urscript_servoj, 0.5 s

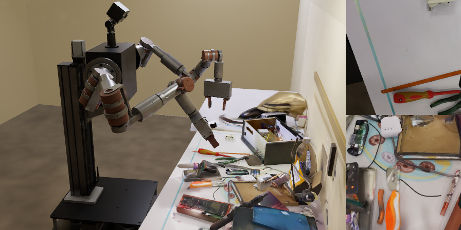R joints -29 14 42 -120 72 77 38, 619 -429 232, 55 16 -82, 29 -96 0, 72. L joints -149 -100 134 -75 -40 120 -142, 617 97 202, -1 -1 -100, 96 -28 0, 72. Torso joints 465. Base. Camera 667 -1879 869, -14 93 -34, 99 15 0
servoj([-0.4977, 0.2457, 0.7407, -2.0998, 1.2482, 1.3433, 0.6557]) # right
rq_move(0) # right
servoj([-2.6075, -1.7512, 2.3307, -1.3022, -0.6919, 2.0953, -2.4795]) # left
rq_move(1) # left
set_torso([0.465])
set_base([0.000, 0.000, 0.0000])

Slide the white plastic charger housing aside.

set_base([0.025, 0.001, 0.0139])
